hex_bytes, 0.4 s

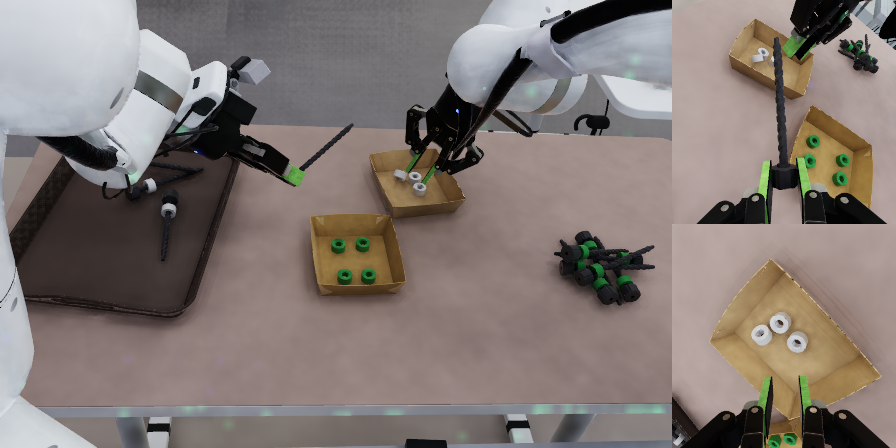R 187 642 843, -31 95 8, 81 30 -50, 28. L -23 612 771, 79 61 12, 47 -46 -75, 25. Camera 709, 5 67 74, 100 -8 0

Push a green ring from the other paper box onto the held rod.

5487E981B6F6A5F801AE2800800800800800800FFA
